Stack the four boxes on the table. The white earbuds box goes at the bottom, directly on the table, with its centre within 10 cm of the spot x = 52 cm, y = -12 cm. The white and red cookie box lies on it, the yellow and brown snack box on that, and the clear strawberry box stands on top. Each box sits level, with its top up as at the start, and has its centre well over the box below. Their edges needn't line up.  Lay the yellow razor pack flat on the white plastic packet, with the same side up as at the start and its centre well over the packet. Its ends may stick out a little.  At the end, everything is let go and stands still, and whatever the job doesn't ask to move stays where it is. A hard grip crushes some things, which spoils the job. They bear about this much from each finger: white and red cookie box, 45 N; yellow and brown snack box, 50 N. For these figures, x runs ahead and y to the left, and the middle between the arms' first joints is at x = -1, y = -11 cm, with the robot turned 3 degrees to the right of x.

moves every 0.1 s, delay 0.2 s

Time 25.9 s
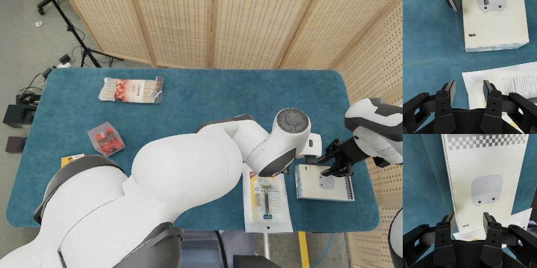C568 R603693295465591478486471405042e572558235 L569692301528596497484501401042e466576249

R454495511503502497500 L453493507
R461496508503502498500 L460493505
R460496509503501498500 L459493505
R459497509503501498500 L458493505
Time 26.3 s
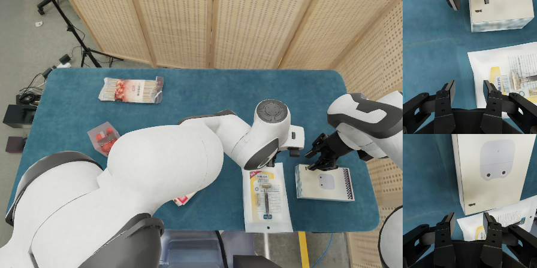C568 R592693300465591478486472405042e568557235 L558692307527596496483501401042e460573250

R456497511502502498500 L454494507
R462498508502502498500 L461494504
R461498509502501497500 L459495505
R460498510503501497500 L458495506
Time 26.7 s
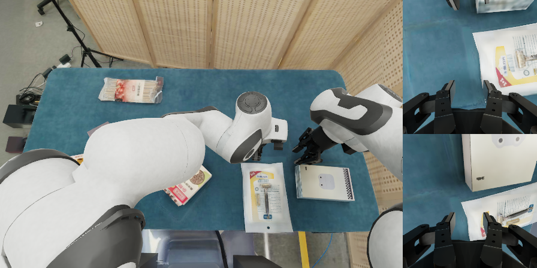C568 R581692305465591478486472405042e565557236 L547692312527596495483500401042e454571251

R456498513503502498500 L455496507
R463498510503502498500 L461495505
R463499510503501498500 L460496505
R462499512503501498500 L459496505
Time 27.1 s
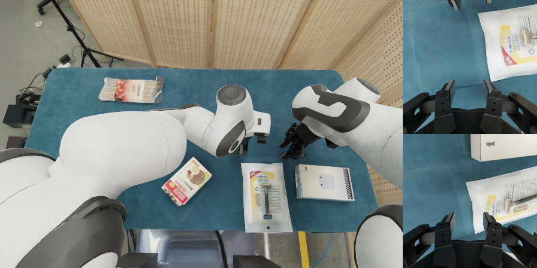C568 R568692310466592478486472405042e562557237 L534692318528596495483500401042e448569252

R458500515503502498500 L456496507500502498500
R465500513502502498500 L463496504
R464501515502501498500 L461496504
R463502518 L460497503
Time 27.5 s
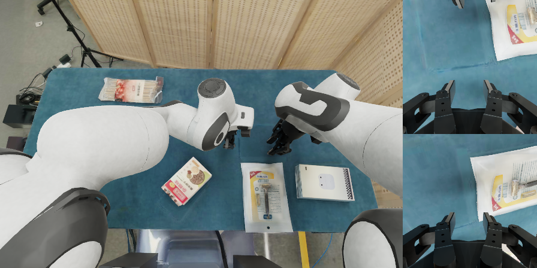C568 R557692314467592479486473405042e559557237 L523693324528596496483501401042e443568252

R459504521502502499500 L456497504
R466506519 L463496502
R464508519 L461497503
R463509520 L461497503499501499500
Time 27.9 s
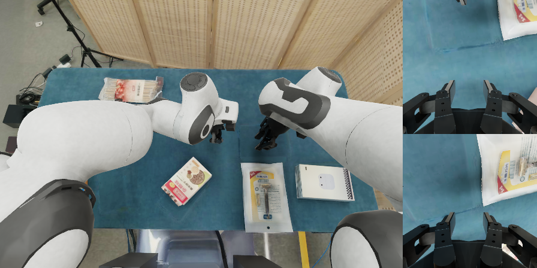C568 R547691318467592479485473405042e556558239 L513694328528596496483501402042e439568253

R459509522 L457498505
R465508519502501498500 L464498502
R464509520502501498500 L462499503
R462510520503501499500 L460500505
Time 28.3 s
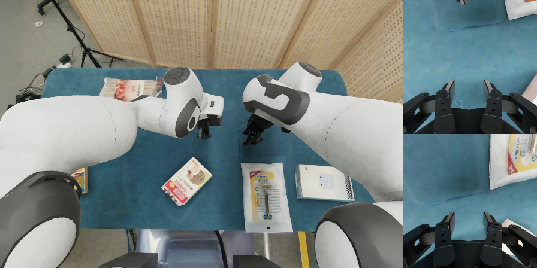C568 R536692323467592479485473405042e553560242 L503694333527596496483500401042e435568254

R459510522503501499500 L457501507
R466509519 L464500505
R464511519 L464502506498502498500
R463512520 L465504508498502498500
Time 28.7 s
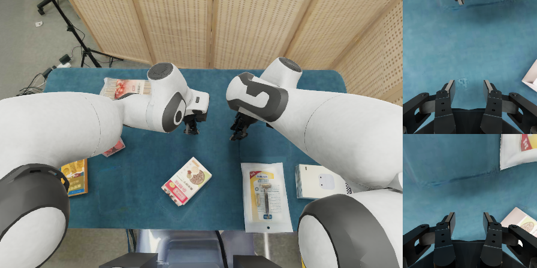C568 R525693328467592480486474405042e550563246 L491696337526596496483500401042e431568254

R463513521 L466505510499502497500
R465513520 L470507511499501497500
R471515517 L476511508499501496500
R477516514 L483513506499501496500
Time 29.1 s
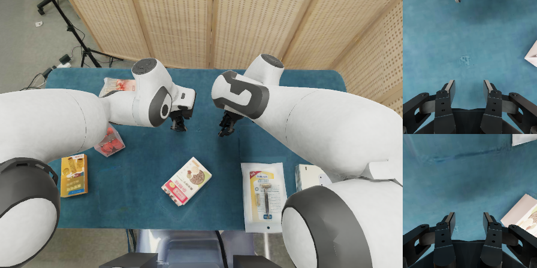C568 R515695333467592480486474405042e547566250 L480696341525597495483500402042e427568255

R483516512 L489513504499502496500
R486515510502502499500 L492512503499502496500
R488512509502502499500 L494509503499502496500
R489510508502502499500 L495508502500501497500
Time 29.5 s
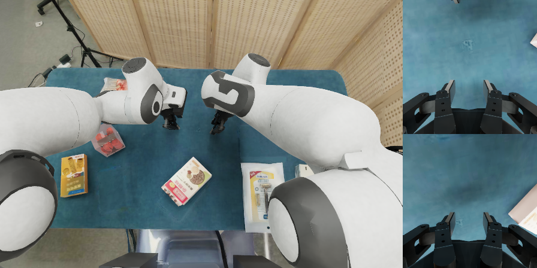C568 R509698336467592480485474405042e545570253 L474700343526596494483499402042e425570257

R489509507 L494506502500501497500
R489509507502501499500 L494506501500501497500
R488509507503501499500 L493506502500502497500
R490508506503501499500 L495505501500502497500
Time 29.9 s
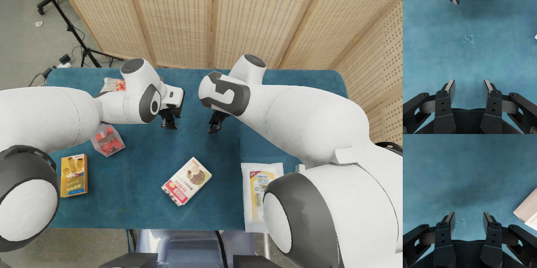C568 R507700337466592480485473405042e544572255 L472702344526596494483498401042e424572259

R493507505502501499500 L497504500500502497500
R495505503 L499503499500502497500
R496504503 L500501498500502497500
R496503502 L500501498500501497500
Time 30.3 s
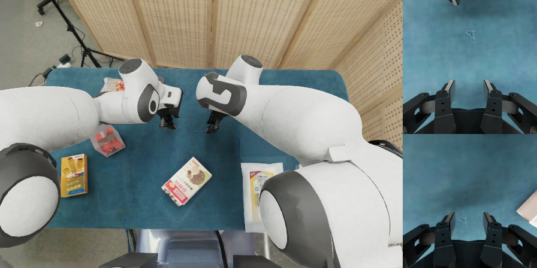C568 R506702338466592480485474405042e544573256 L471703345526596494483498402042e424573259

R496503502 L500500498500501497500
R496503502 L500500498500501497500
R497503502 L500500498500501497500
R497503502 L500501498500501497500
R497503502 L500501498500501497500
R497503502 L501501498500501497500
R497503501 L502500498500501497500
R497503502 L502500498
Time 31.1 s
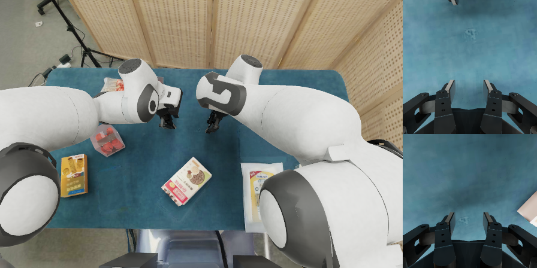C568 R506702338466592480485474405042e544573256 L471703345526596494482499402042e424573259

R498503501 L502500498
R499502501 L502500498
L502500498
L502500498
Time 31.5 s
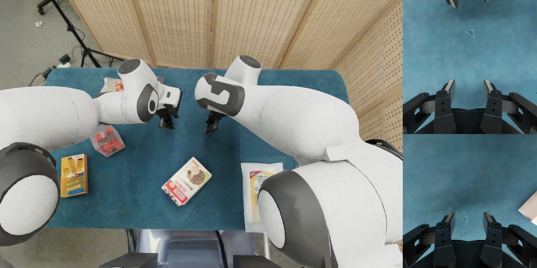C568 R505702338466592481485474405042e543574256 L471703345527596494482499402042e423573259

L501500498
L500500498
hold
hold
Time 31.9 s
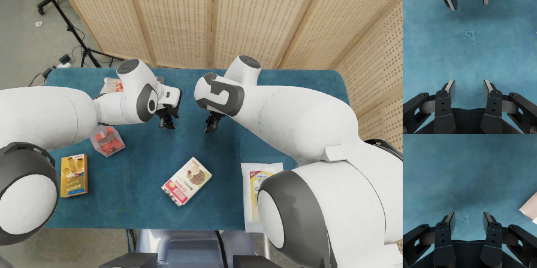C568 R504702339467592481484475404042e543574256 L471703345529596493481499402042e423573259

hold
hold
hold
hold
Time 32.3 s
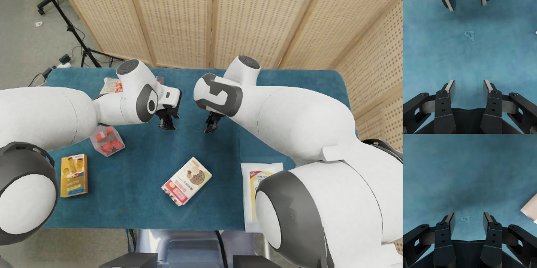C568 R505702339467593482484475404042e543574256 L471703344529596493481499402042e423573259

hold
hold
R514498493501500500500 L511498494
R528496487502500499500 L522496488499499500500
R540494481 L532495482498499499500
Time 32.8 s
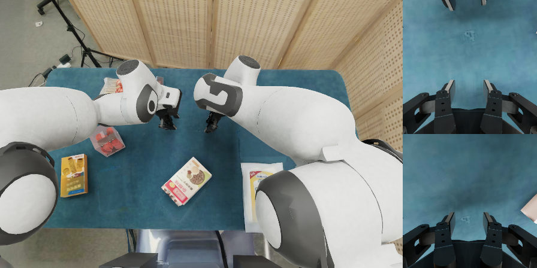C568 R506703339467593482483476404042e543573255 L472703344529595494481499402042e423573259

R535491481 L526495485
R538487478502498501500 L527494484498498501500
R539485477503497501500 L527493483498497501500
R543485475504497501500 L531492481497496501500
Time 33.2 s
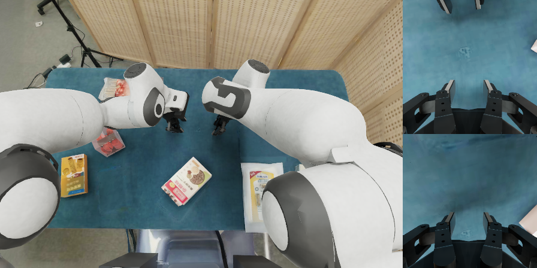C568 R516703335469593483482477404042e546570253 L481703339532595492480498402042e425572259

R533487478503497501500 L524493485498497502500
R534487477503497501500 L525493484498497502500
R536487476503497501500 L527493484498497501500
R541488475503497501500 L531493482498496501500
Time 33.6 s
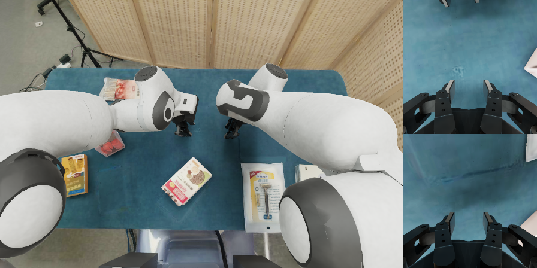C568 R526702331469594485483479404042e549567250 L489702335532594490481496402042e428572258

R532489479502497501500 L524494485498497501500
R534488478502497500500 L525494484498497501500
R535488478503497500500 L527494484498497501500
R540487476503497500500 L530494482498496501500
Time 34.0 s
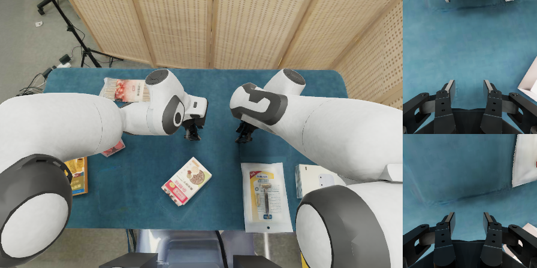C568 R537700327469594486483480403042e552563246 L498701331533594488482494402042e431571257

R532489479503497500500 L524494486498497501500
R534488478503497501500 L526494484498497501500
R536488477503497500500 L527493484498497501500
R540488475503496500500 L531493482498497501500
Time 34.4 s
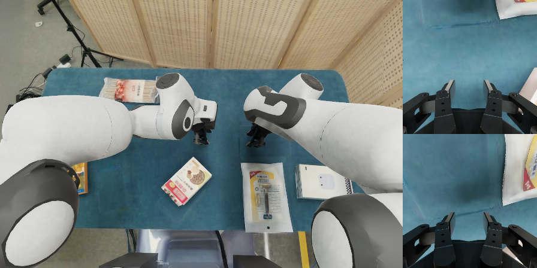C568 R548699322470595488484482403042e555560242 L507700325535593487483492402042e434570257

R532489479503497500500 L524494486498497502500
R534489478503497500500 L526494485498497502500
R535488478503496500500 L527494484498497501500
R540488476503496500500 L532493483498496501500
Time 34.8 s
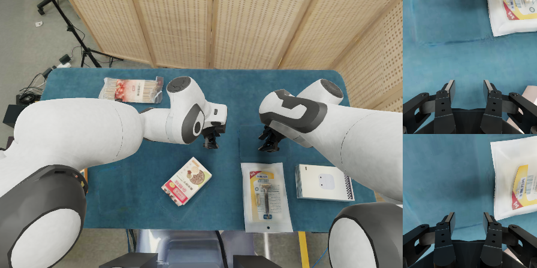C568 R558698317470595489484484403042e558558239 L514699321535592485484490402042e437570256

R532489479503496500500 L525494487498497501500
R534489478503496499500 L526495486498497501500
R535489477502496499500 L528494486498497501500
R539489475503496499500 L533494484498496500500
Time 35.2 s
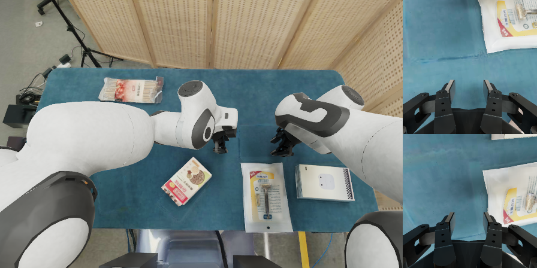C568 R568696313470595492484486402042e560556236 L523698316536592484485489402042e440570255

R532490479502496499500 L527494488498497500500
R534490477502495499500 L529494488498497500500
R536490476502495499500 L530495487498497501500
R540489474502495499500 L535495487498497500500
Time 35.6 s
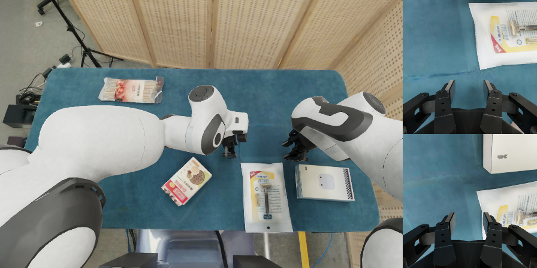C568 R579695309470595494484489402042e563555233 L531697311537591482486487402042e443570255

R532490477501495499500 L529496490498497500500
R534490475501495499500 L532496489498497500500
R535490474501495499500 L533497489497497500500
R539489472501494499500 L538497487497496500500
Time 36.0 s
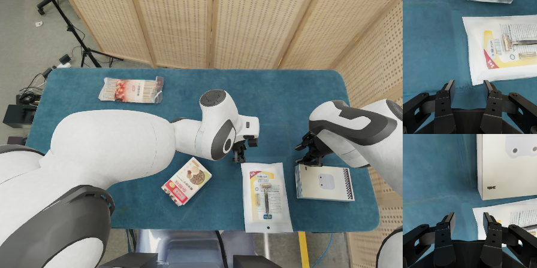C568 R591694304471596497485492402042e566554230 L539695306538591481486485402042e447570253

R531490476500495499500 L532499491497497500500
R532490475500495499500 L535500490497497499500
R533490474500494500500 L536501490497497499500
R537489473500494500500 L540501488496496499500
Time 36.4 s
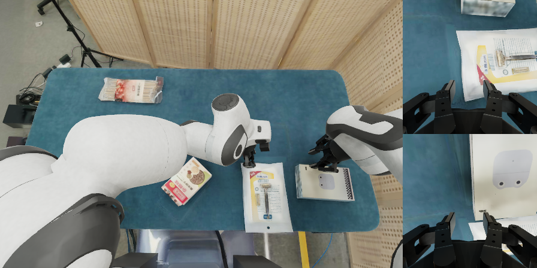C568 R601693300472596499485494401042e568554228 L547694301538590480487484402042e450570252

R529490476500495500500 L534502491497497499500
R532490477500495500500 L536502490497497499500
R534490477500494500500 L537502490497497499500
R539490476500494500500 L541502488496497499500
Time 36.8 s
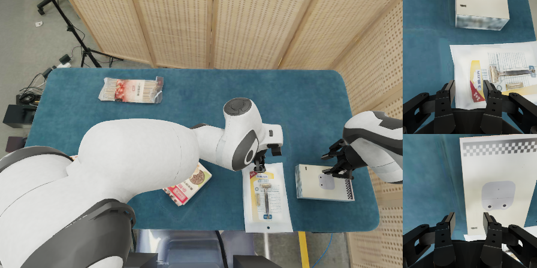C568 R611693295473596500485496401042e570553227 L555693297540589479488482402042e453572252

R531490481499495501500 L534502491497497499500
R534492481499495501500 L536502490497497499500
R536494481500494501500 L538503489497497499500
R539496480500494500500 L539503488496496499500
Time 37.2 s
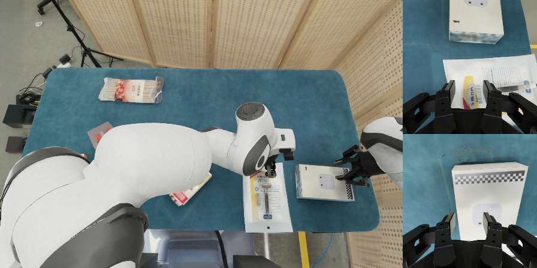C568 R621691289474596502486498401042e573553225 L563693293541589478489481403042e457574252

R534498482499494500500 L535503491497497499500
R531503484498495501500 L532504492497497499500
R526507487498495501500 L528505494497497500500
R522509489498495501500 L526506496498497500500
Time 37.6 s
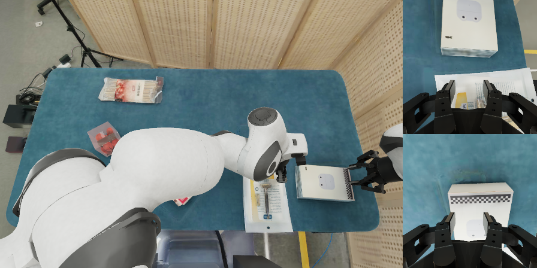C568 R631690284475597504487501401042e576554225 L572692288542587476490478403042e461576252

R520510490498495501500 L524506496498497500500
R517508492498495501500 L521506498498497500500
R515507494499495501500 L518506499
R514505495499496501500 L517506500
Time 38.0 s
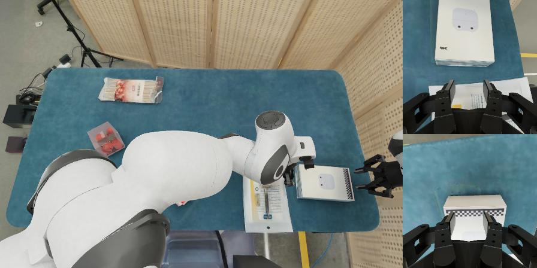C568 R636692282475597504488501401042e578555226 L577692285543587475490477403042e463577252

R514504495499496501500 L516505500
R514504495499496501500 L516505500
R513504495499496501500 L515505500
R510503496499496502500 L513506501
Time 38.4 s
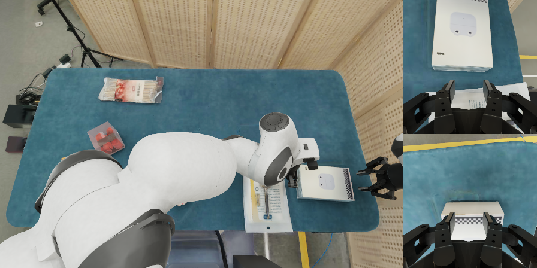C568 R638694281476597503489501401042e579556227 L579693284544586475490476403042e465579252

R507503497499496502500 L511506502
R505502498499496502500 L509505503
R504501498499496502500 L508505504
R504500498500497502500 L507505504
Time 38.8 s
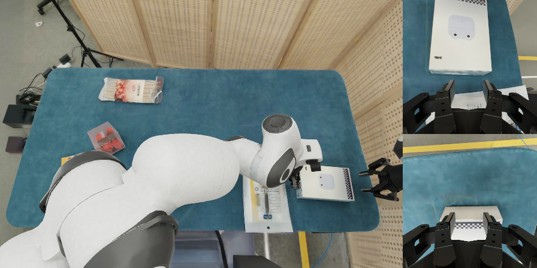C568 R640694280476597503489501401042e580557227 L581693283544586474490476403042e465579252

R503500498500497502500 L507505504
R503500498500497502500 L507505504
R503500499500497502500 L507505503
R503500499500497502500 L507505503
R503500499500497502500 L507504502
R503500499500497502500 L506504502
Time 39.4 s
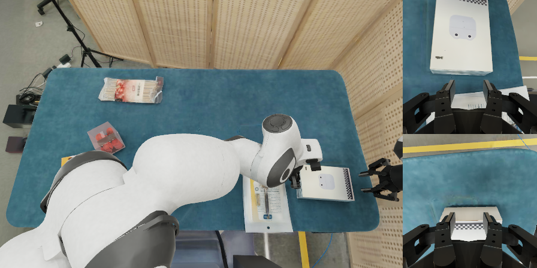C568 R640695280476597503489500401042e580557227 L581693284544586475491476403042e466580252

R503500499500497502500 L505503502
R502500499499497502500 L504503502
L503502502
L502502502
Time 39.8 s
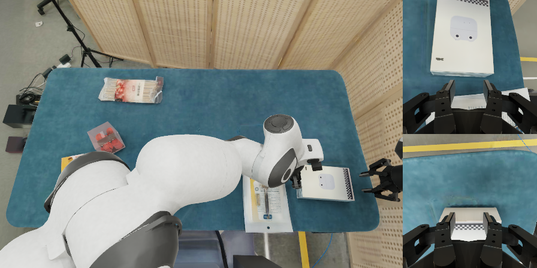C568 R641694280475597503491501400042e581557227 L582694284544586475492476403042e467580252

L502502502
L502502501
L502502501
L502502501
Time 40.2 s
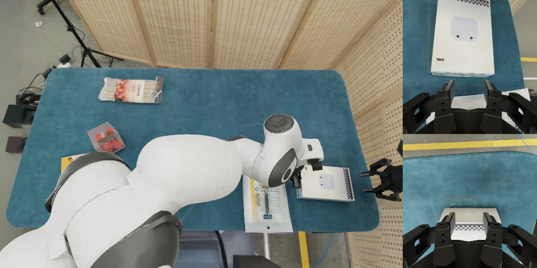C568 R641695280474597503491500400042e581558228 L582694284544586475492476403042e467580252

R501499498 L502502501
R501499498 L502502501
L502502501
hold
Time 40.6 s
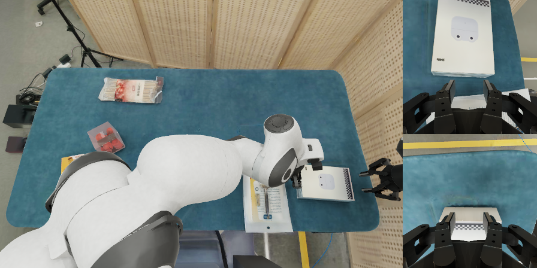C568 R641695280474596502492500400042e581558228 L582694284544586475492476403042e467581252

hold
hold
hold
hold
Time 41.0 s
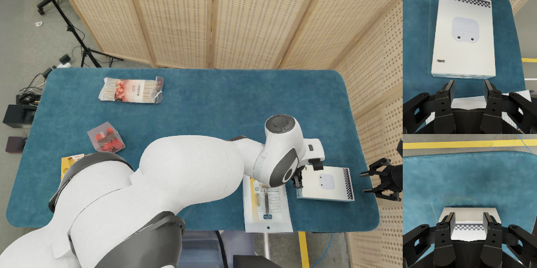C568 R641695280474597502492500400042e581558228 L583694284544586475493476403042e467581252

hold
hold
R499512503 L499512503
R498524505500502500500 L499524507500502500500
R498530505 L500529507
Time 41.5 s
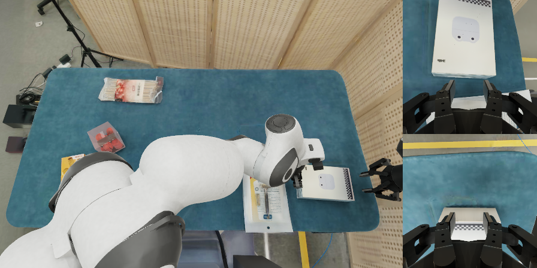C568 R641695280474596501493500400042e582558229 L582695285543587475493476403042e468583253

R500532505 L503530505
R502530506502503499500 L505526503
R502526507503503499500 L506521502
R499518507503502499500 L510514502
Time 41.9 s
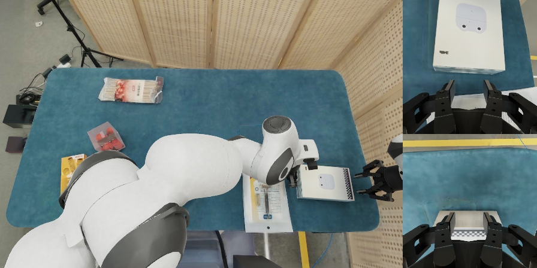C568 R639702279473596499493497400042e584560231 L581703286542587474493474404042e469586254

R496513507503502499500 L512509502502501498500
R491508508503501500500 L516503502502501497500
R487505508504501500500 L519499501502501497500
R481504506503501501500 L521496500502500496500
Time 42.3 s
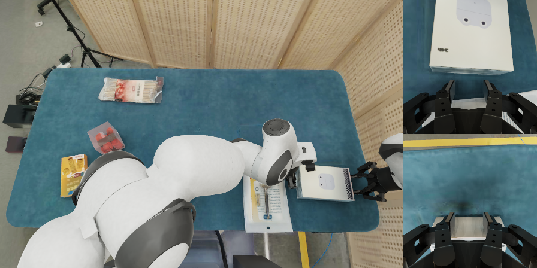C568 R638706280473596499493497400042e585563233 L584707285542587473492474404042e471590255

R476504504502501503500 L522494500502500496500
R468505503502501505500 L525492498501499495500
R460506503501501506500 L531490496501499493500
R456499504501501507500 L531482497501499493500
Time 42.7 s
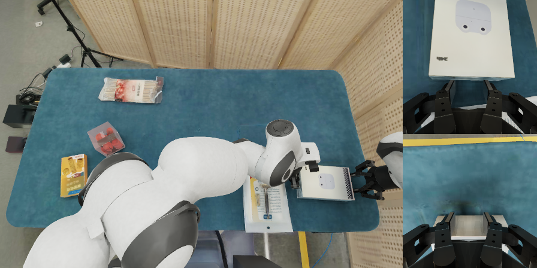C568 R638706281473596499493497400042e585562233 L586707285542587474492475404042e472591255

R451493504501500507500 L531475497501499493500
R437481511501500507500 L517463503501499493500
R423469517500499507500 L503452509501498493500
R423471514500499507500 L503454506501499493500
R428477506499499508500 L508459499500499493500
R437487496498500508500 L517468490500499492500
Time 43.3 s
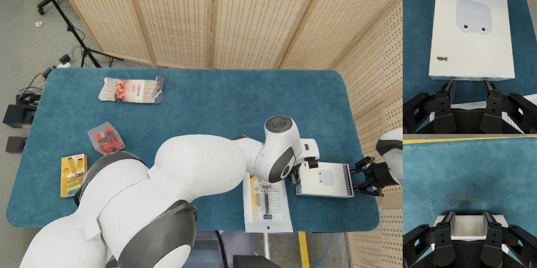C568 R634702287474597501493499400042e583561232 L582703291542587475493476403042e470589255

R445494490497500509500 L525475483499499492500
R449498488497500509500 L529479482499499492500
R450499490497500508500 L530480484499499491500
R450498491497500508500 L530479485500499491500
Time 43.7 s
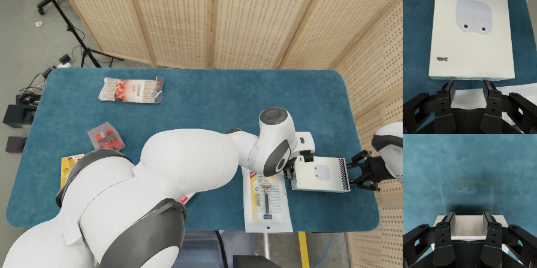C568 R631699288474597502493500400042e580558230 L579700292541588475493476403042e467585255

R451497492497500508500 L531478486500499491500
R451497493498500508500 L531478486500499491500
R451497493498500508500 L531478486500499491500
R439493498498499508500 L519474492500499491500
R427489504497499508500 L507471498500498491500
R427490504497499508500 L507471497500498491500
R418487507497499507500 L498469501500498491500
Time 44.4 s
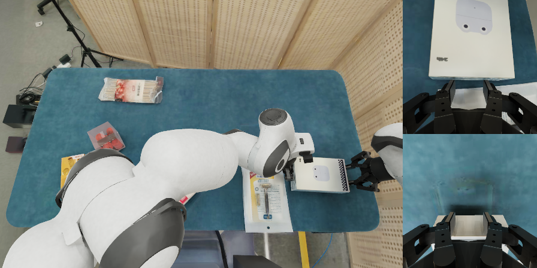C568 R629699288474597502493500400042e579558230 L577700292541588475493476403042e466584255

R427490501497499507500 L507471496500499491500
R422489502497499507500 L502470497500499492500
R419489503497499506500 L498469498499499492500
R426492500497499506500 L505471495499498492500
